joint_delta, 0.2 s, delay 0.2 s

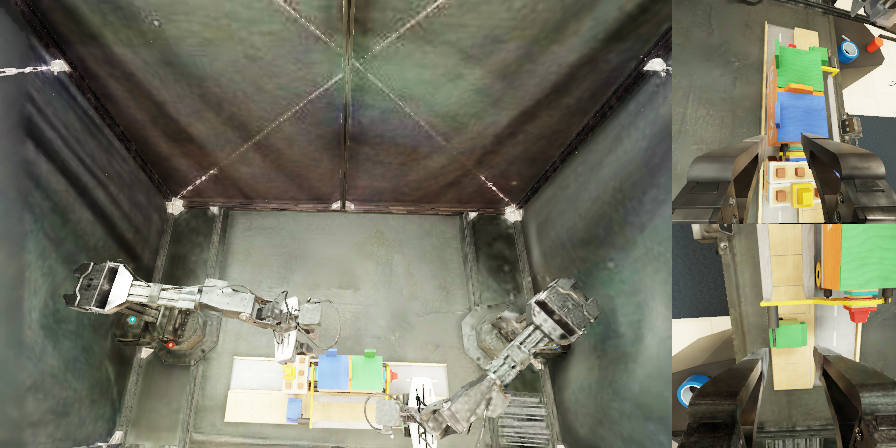R joints 40 -5 7 -11 75 43, -217 -153 222, 1 27 -96, 100 -1 0, 35. L joints -5 -17 25 -14 41 -3, -68 66 241, -21 -63 -75, -97 1 26, 32. Camera -224 7 1240, 44 1 -90, 3 -100 0

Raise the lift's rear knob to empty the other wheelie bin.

R497499497501496501501 L513452496507534494499
